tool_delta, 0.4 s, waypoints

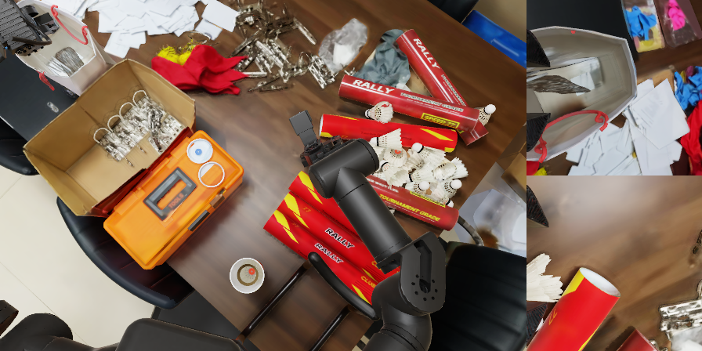R 168 1070 317, 13 89 44, 87 -31 37, 70. L -489 785 488, -29 84 45, 84 0 55, 45. Camera 1169, 0 98 21, 100 0 0

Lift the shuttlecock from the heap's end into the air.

R477513502494491497501 L500500500500500500501
